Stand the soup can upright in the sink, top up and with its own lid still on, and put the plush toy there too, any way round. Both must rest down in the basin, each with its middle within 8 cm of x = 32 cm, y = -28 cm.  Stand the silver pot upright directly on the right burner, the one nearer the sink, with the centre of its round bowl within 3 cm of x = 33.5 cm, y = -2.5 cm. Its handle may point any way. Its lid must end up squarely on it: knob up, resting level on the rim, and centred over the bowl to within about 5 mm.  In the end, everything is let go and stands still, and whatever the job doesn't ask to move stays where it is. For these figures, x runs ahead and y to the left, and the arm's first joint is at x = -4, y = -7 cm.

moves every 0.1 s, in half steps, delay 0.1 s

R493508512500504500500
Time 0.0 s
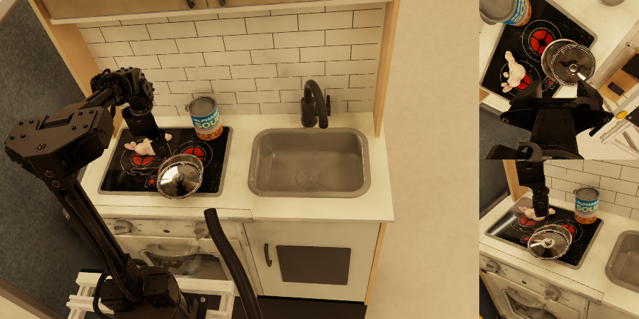C550 R436649383497600503544504410051

R488516522498510501500
R478526533497514499500
R472534542497516499500
R471538544499516498500
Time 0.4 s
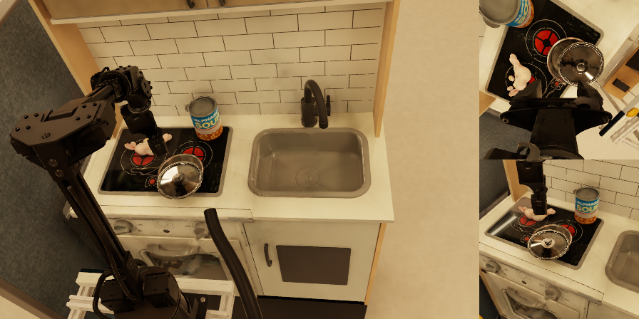C550 R433652388497600502537503407051

R473538543499516498500
R471538544499516498500
R474536541497514499500
R483526525497508499500
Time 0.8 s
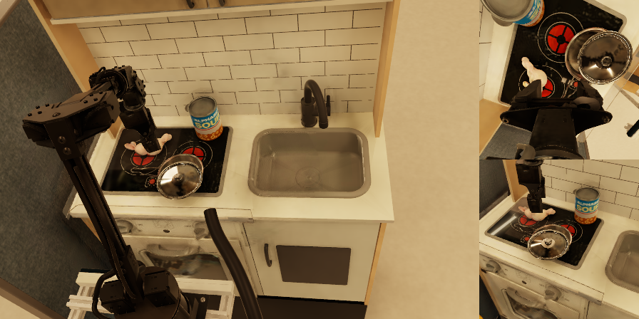C550 R428657395498600502526502404051

R487522520497506499500
R488518522499510498500
R488518522500510500500
R489518516
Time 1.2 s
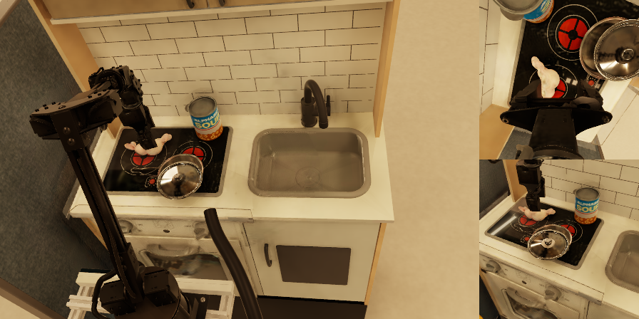C550 R425662402499600502519503402051

R493514512497504499500
R494512509497506499500
R494510509
R494512509497504499500
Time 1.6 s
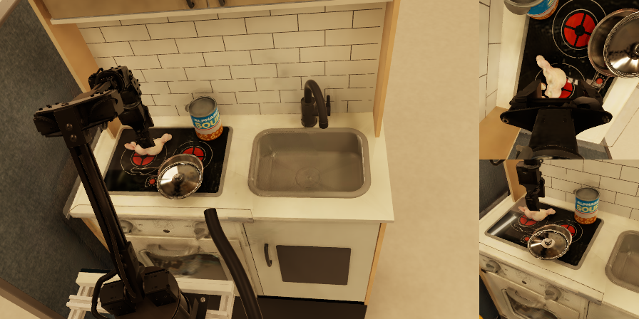C550 R423664404499600503516503401051

R495512510497506499500
R495512508
R499508503
R502504499
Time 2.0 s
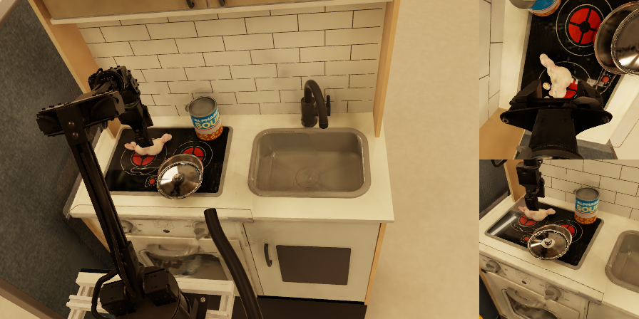C550 R422665406499600502514502401051

hold
hold
hold
hold
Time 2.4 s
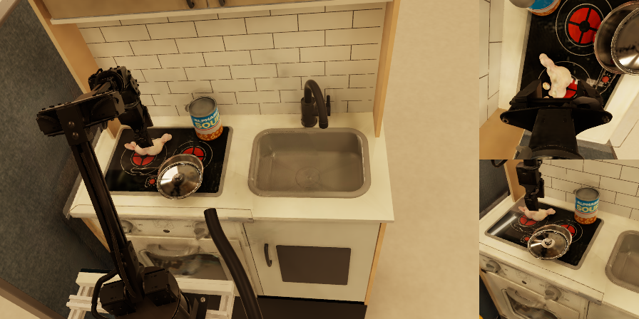C550 R421665406499600502514502401051

R504518500
R507532500
R505546497
R504550500
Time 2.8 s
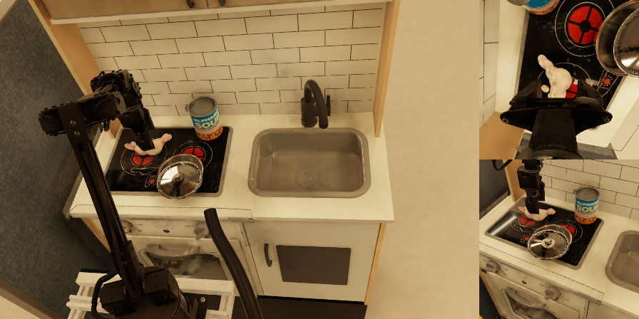C550 R422668406499600501514501401051

R504542495
R501530494
R501514497500500500495
R502506499501500502495
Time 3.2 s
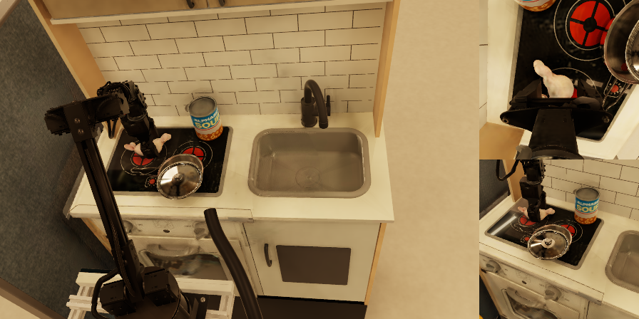C550 R422675406500600501513501401050

R503504498501500502490
R501504497500500500490
R502504499500500500490
R502504499501500502490
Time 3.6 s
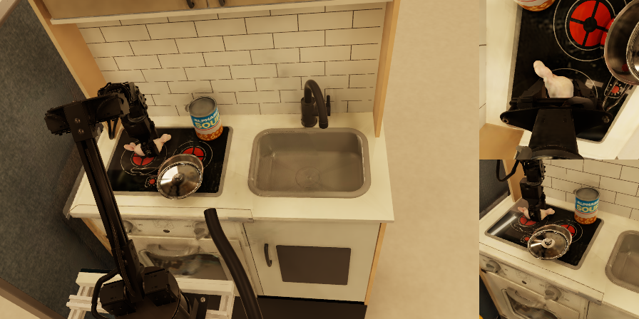C550 R422675406500600501513501401038

R500502500500500500490
R502500499500500500490
R502500499500500500495
R501502497500500500495
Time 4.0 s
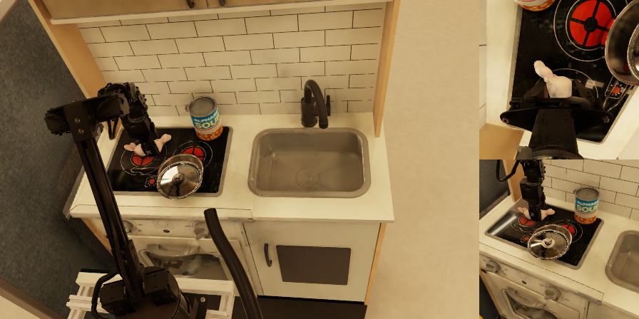C550 R422676406500600501513502401033

R503488501500500500495
R504476502500500500505
R507458503
R508442505
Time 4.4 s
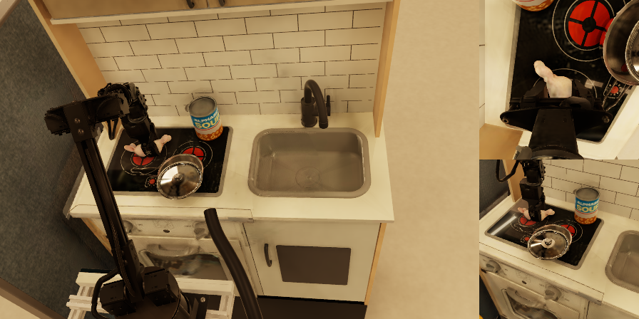C550 R422676406500600501513501401034

R503448505
R504458507
R504474507
R502486506
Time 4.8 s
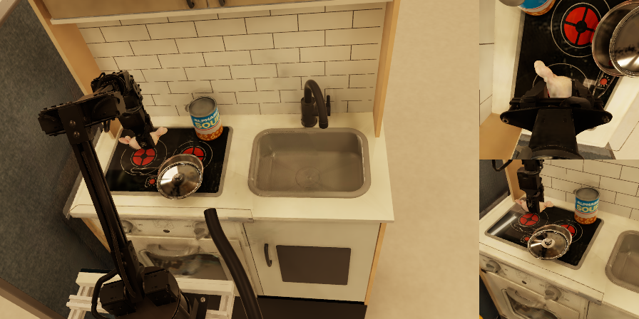C550 R422668405500600500513500401034

R503492505
R503492505
R502492503
R502492503
R504494502
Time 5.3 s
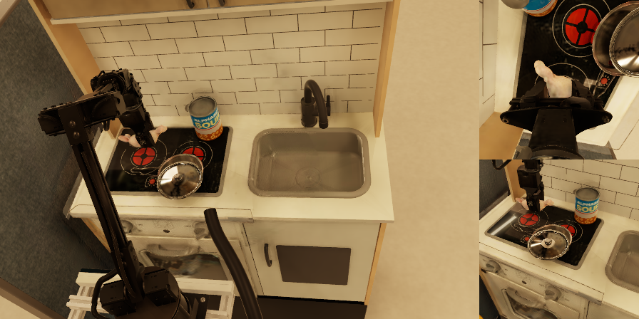C550 R422667405500600500513500401034

R502494503
hold
hold
hold
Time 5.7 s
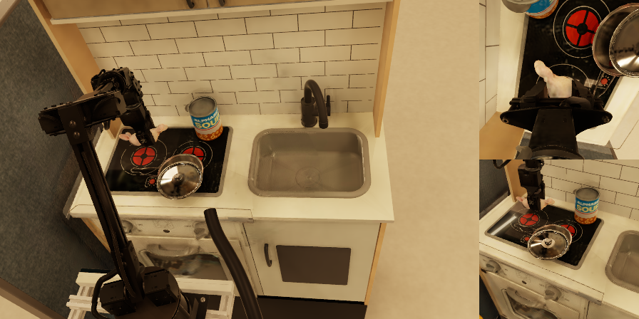C550 R423666406499600501513501401034

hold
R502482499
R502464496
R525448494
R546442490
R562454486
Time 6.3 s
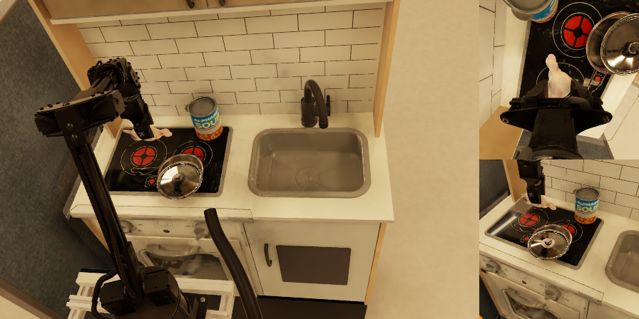C550 R425658405499600501514501401030

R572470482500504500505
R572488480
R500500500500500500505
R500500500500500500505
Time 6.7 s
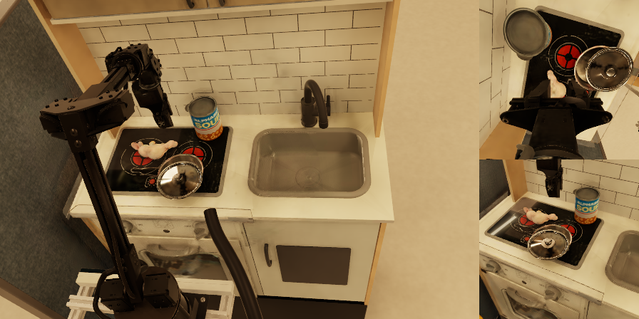C550 R437652403499600502513502401024

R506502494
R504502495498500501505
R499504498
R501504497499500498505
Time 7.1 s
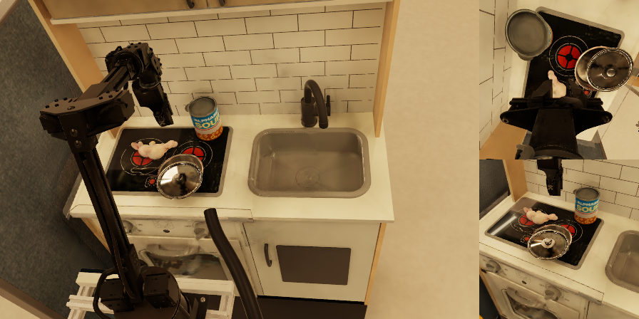C550 R437652403499600503513503401018

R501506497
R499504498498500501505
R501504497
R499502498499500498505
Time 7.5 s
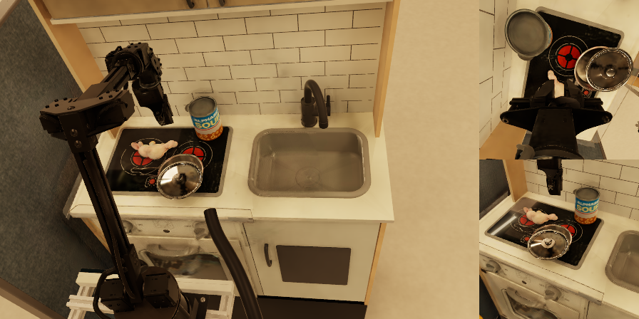C550 R437652403499600502514503401012

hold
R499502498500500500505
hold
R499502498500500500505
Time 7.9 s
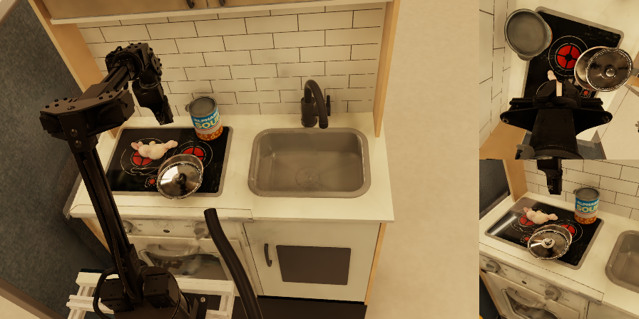C550 R437652403499600502514502401007

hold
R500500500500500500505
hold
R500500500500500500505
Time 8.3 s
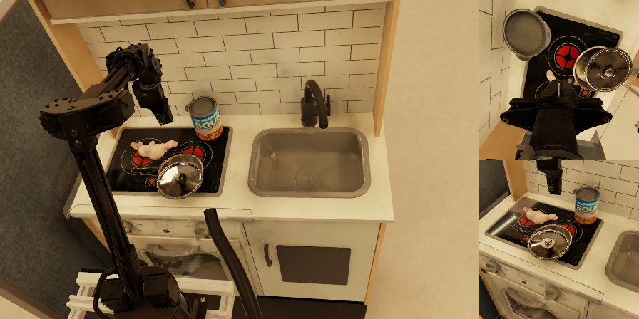C550 R437652403499600502514502401001

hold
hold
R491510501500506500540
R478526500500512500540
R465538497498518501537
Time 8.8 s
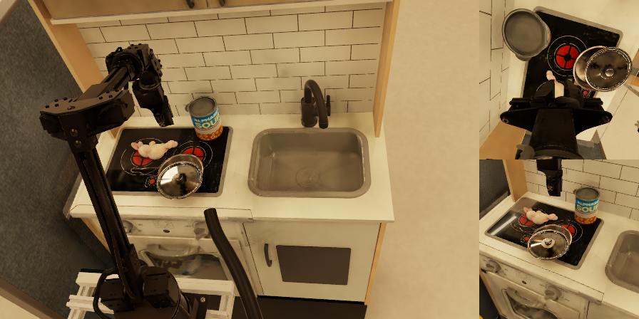C550 R437653403499600502511502401022

R458544498497518499519
R467534497497510499507
R470528498498506501500
R473526498500510500500
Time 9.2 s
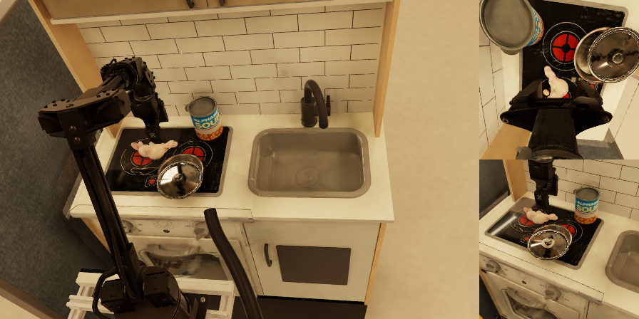C550 R431659402499600501500501400050

R473528498500510500500
R476524499500506500500
R482516497498504501500
R484514498498504501500
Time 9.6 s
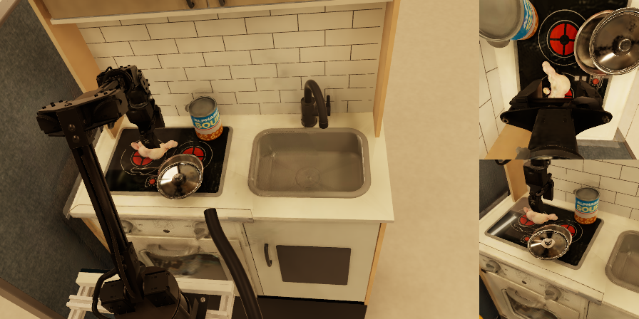C550 R428663402500600501493501400050

R486514500500504500500
R486516500500504500500
R484516498500506500500
R484514498
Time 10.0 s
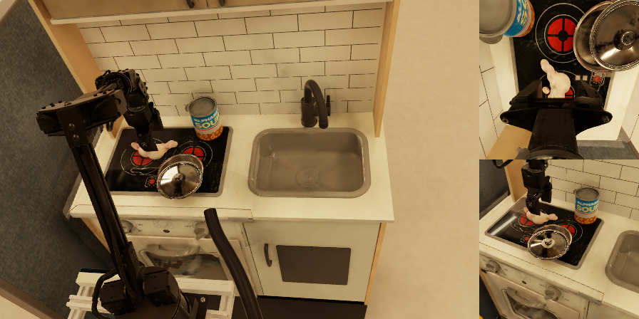C550 R426665402500600501490501401050

R489510498
R492506498
R494504499
R496502500
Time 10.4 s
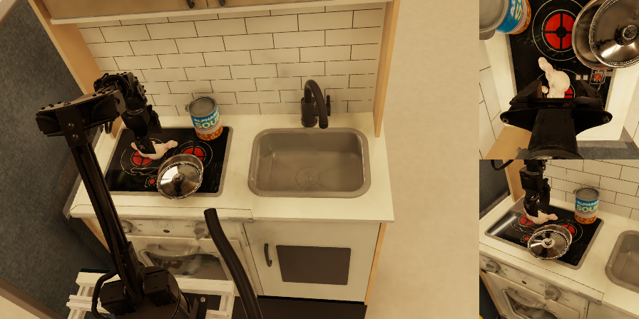C550 R425666402500600501489501401050

R496504500
R494502499
hold
hold
hold
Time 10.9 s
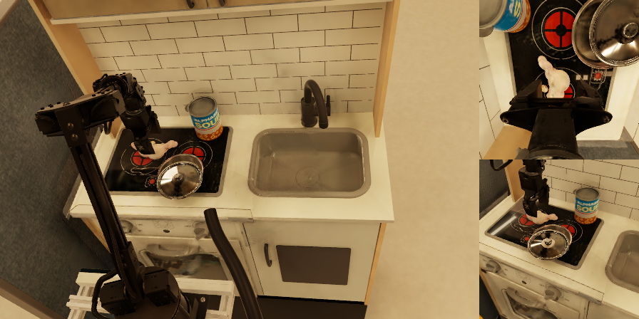C550 R424667402500600501489501401050

hold
R502516499
R500530500
R501542497
R501544497
R501534497
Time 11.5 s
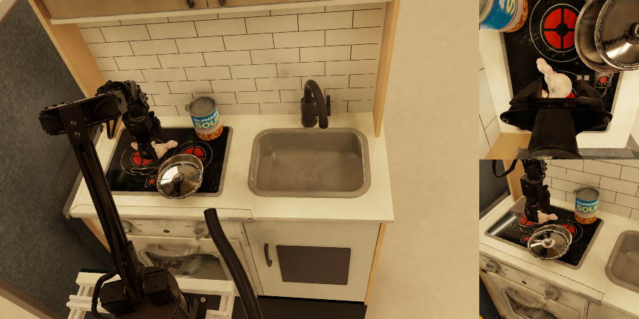C550 R424673402500600502488502401050

R500522500
R500508500500500500495
R500502500500500500495
R498500501500500500490
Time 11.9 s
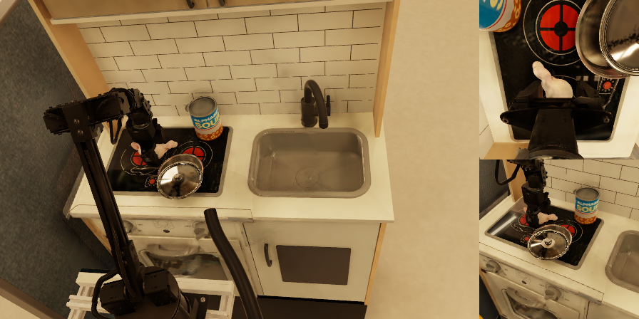C550 R424677402500600501488501401048

R500500500500500500490
R500498500500500500490
R498500501500500500490
R500500500500500500490
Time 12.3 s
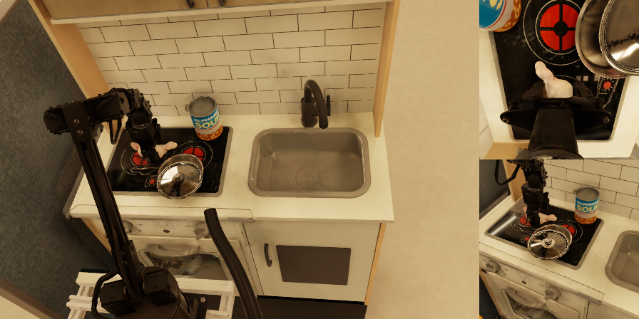C550 R424677402500600501488501401034

R500498500500500500490
R500500500500500500495
R498500501500500500495
R503488501500500500495
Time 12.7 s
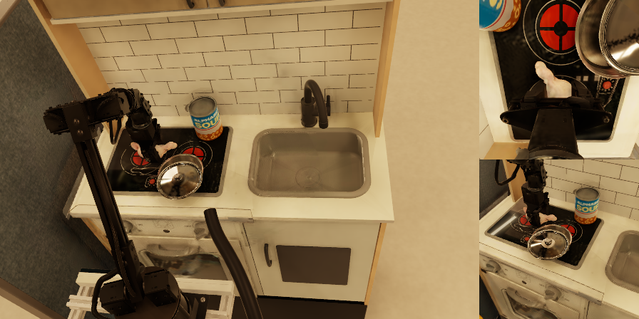C550 R424677402500600501488501401032

R504474502500500500505
R505456504
R507440507
R508444509
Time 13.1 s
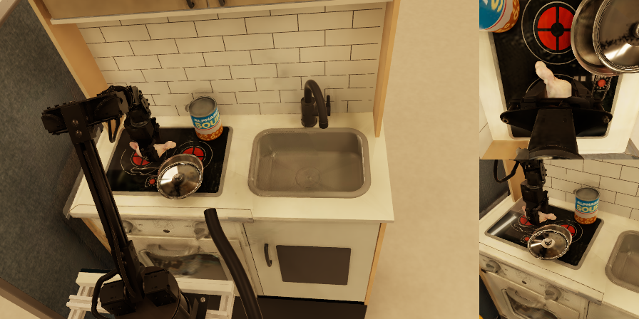C550 R424673401500600498489498401032

R505458508
R505476504
R503488505
R505492504
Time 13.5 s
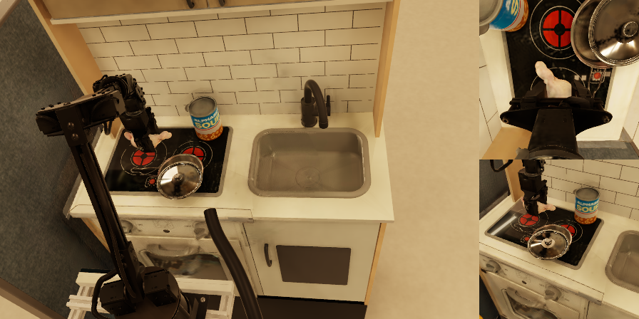C550 R424667402500600499489499401032

R504492502
R504492502
R504494502
R504494502
R504496502
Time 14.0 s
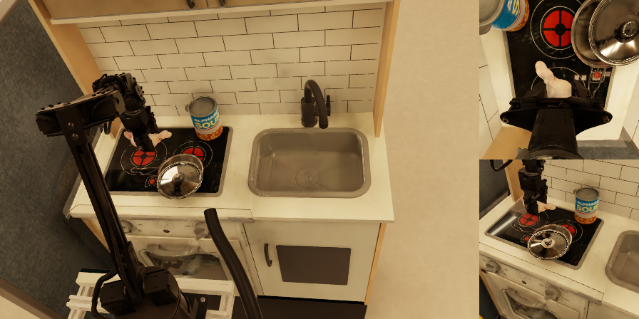C550 R424667402500600500489500401032

R503498501
hold
hold
hold
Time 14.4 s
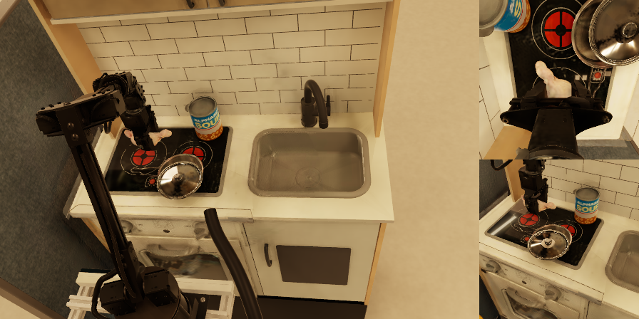C550 R424666402500600500489500401032

hold
R500482500
R502462499
R522444493
R541432490
R561450487
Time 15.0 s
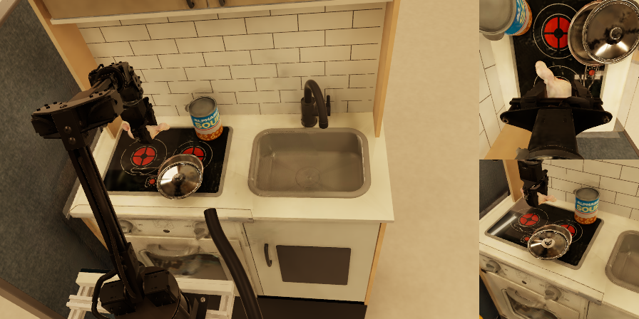C550 R426658401500600500488500401032

R571470488
R572490482
R572496482
R572500482
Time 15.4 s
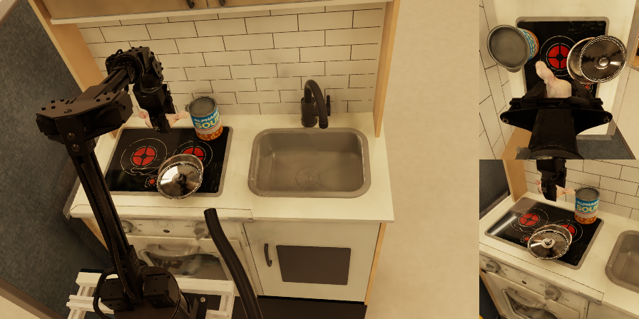C550 R439652400499600501488501401032

R573502484
R573502484
R574504481
R574502481
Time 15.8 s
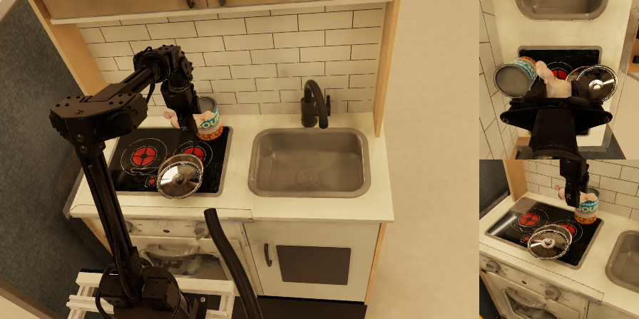C550 R451651397499600501488501401032

R572504482
R573504484500500500500
R573504484
R573504484
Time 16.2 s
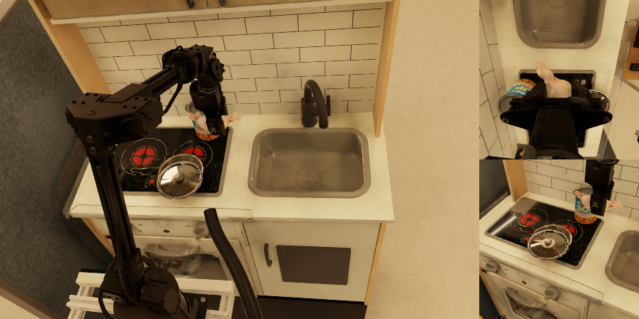C550 R467651394499600501489501401032

R574504486
R573508484
R570508483
R570516483
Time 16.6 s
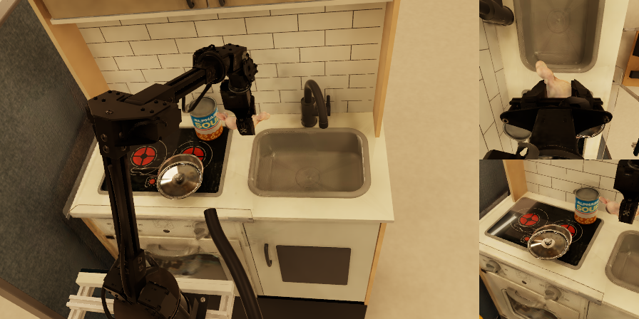C550 R481651391500600502489502401032

R570522483
R563536483
R559548484
R545560488
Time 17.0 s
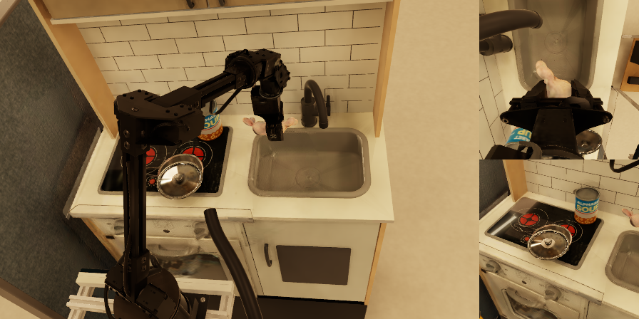C550 R493655389499600501488501401032

R536568493
R521572496
R511574498
R503576498
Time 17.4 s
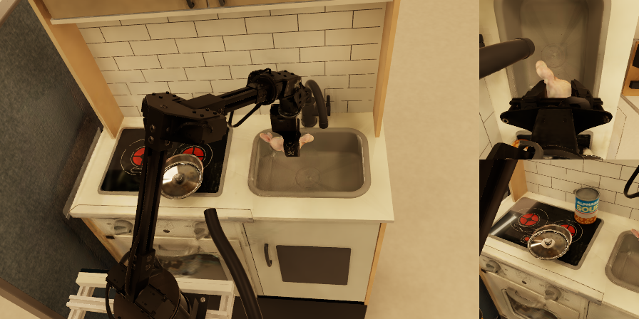C550 R500667388500600501487501401032

R500580496
R498576497
R497566495
R497552495
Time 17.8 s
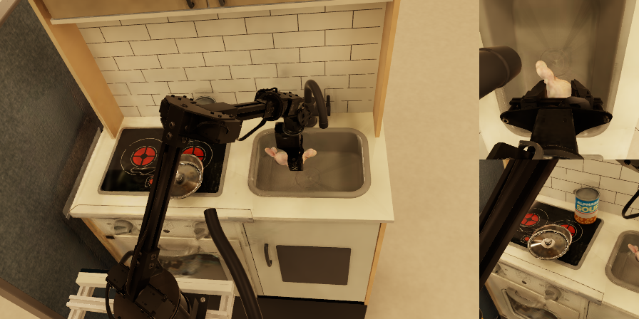C550 R500680389500600501487501401032

R496540498
R499536498
R497532499
R496528498
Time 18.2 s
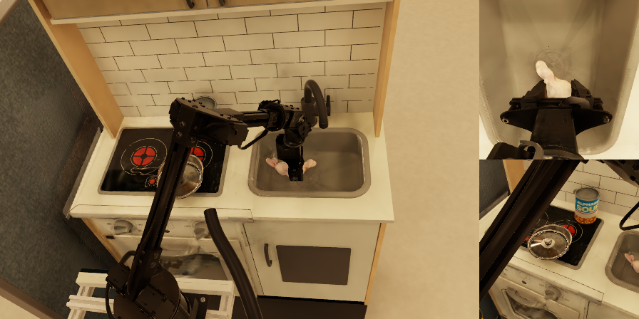C550 R500687388499600500487500401032

R497522499
R498518501
R498518501
R499520503
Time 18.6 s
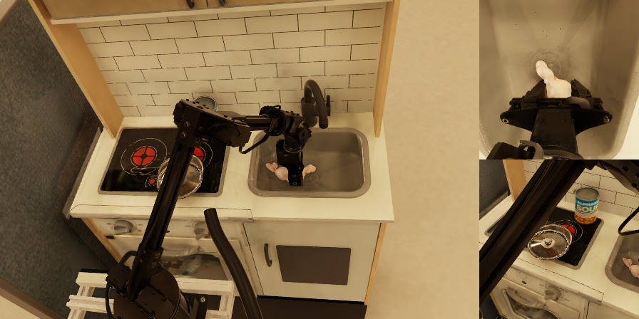C550 R500691387499600499487499401032

R498520504
R497514502500496500519
R498508501500496500519
R498506504502498499511
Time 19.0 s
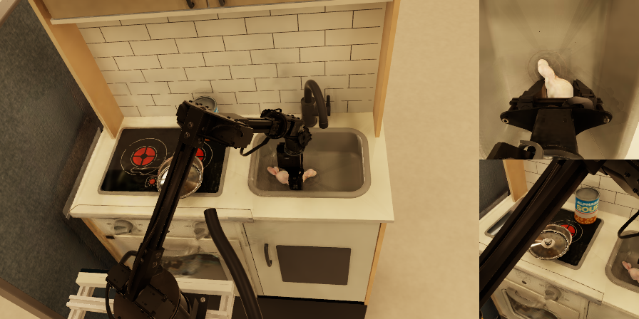C550 R500693387499600499487499401043

R498504504
R499504503
R498504501
R498504501
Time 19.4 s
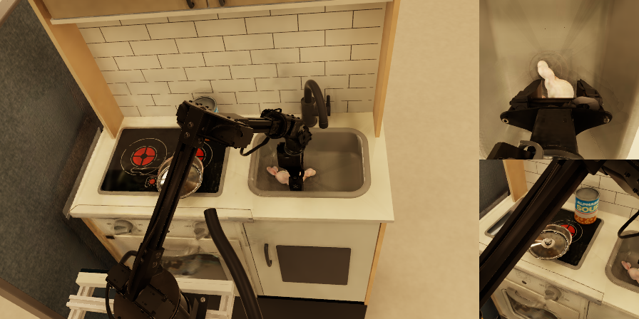C550 R500693388500600500488500401049

R497504499
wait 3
R497480502
R491462501
R472436504
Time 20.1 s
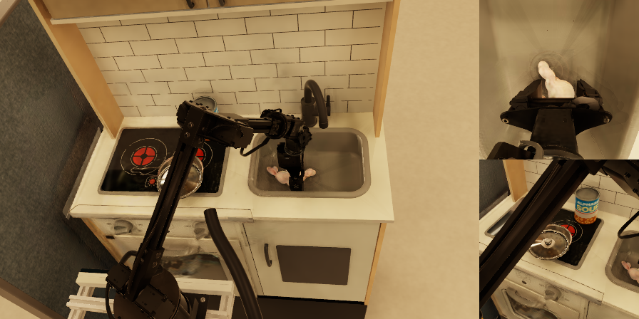C550 R500692388500600501488501401049

R455412512
R439408520504498500500
R429416527506496498500
R424420523
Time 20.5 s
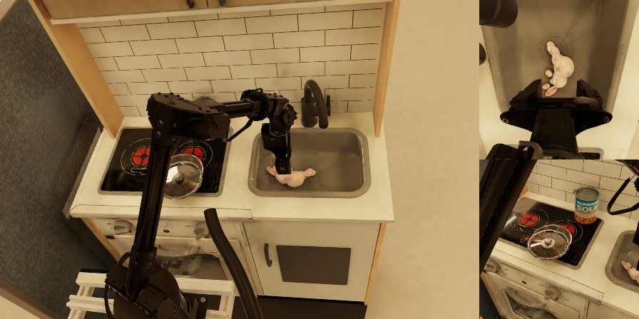C550 R494679390501600502490503401049

R424422523503498501500
R424426525
R425432524504498500500
R428448525
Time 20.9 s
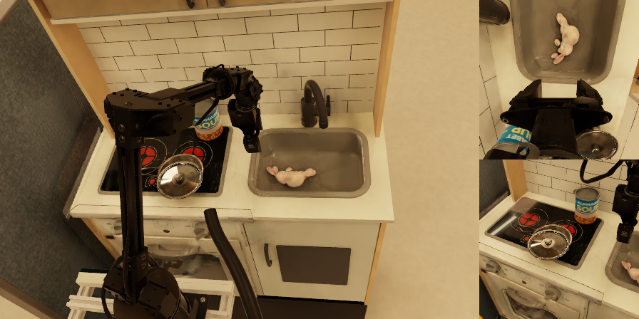C550 R479662395502600505491505400049

R430454528503498501500
R453472519
R452476526503498501500
R444474531503500501500
